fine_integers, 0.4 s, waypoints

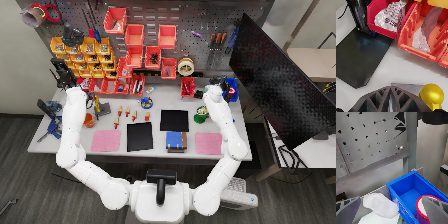R 756 -356 281, 82 -38 -42, -46 -88 -11, 66. L 598 577 218, 58 30 -76, 46 -89 0, 0. Camera -113 -34 1198, 54 3 -84, 7 -100 1
75567,-35626,28062,24194,-6884,15867,6627,59823,57678,21849,-27231,-6673,-10039,0

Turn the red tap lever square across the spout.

75565,-35654,28050,24206,-6856,15867,6582,59595,57739,21799,-27232,-6726,-10025,0
